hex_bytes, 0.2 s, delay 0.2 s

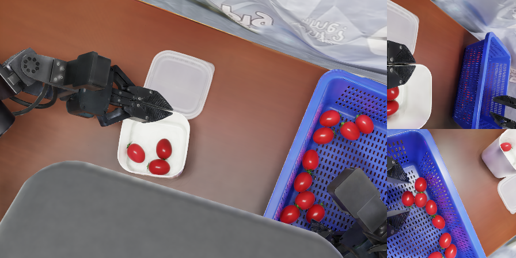R 215 956 20, -25 94 25, 75 3 67, 43. L -53 991 197, 80 58 -12, -14 -2 -99, 2. Camera 1081, 0 99 16, 100 0 0

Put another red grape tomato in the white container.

7A67F18E18307ED787862800800800800800800FFF
